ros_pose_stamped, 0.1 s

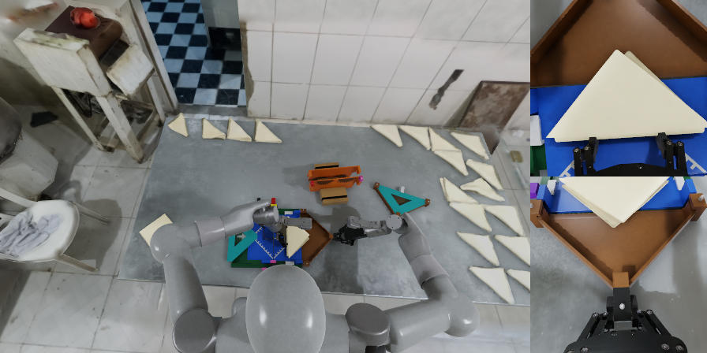R 375 -279 24, 2 76 -65, 100 -2 0, 18. L 383 -50 25, -1 -35 -94, -100 3 0, 70. Camera 14 45 1227, 49 -1 -87, -1 -100 0
right_pose: {position: {x: 0.3745, y: -0.2792, z: 0.0244}, orientation: {x: -0.651, y: -0.635, z: -0.297, w: 0.292}}
right_gripper: {position: 0.0180}
left_pose: {position: {x: 0.3833, y: -0.0503, z: 0.0254}, orientation: {x: 0.685, y: -0.706, z: 0.124, w: 0.129}}
left_gripper: {position: 0.0697}

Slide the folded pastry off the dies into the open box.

right_pose: {position: {x: 0.3741, y: -0.2784, z: 0.0240}, orientation: {x: -0.651, y: -0.634, z: -0.298, w: 0.292}}
right_gripper: {position: 0.0038}
left_pose: {position: {x: 0.3810, y: -0.0741, z: 0.0243}, orientation: {x: 0.685, y: -0.706, z: 0.123, w: 0.133}}
left_gripper: {position: 0.0703}
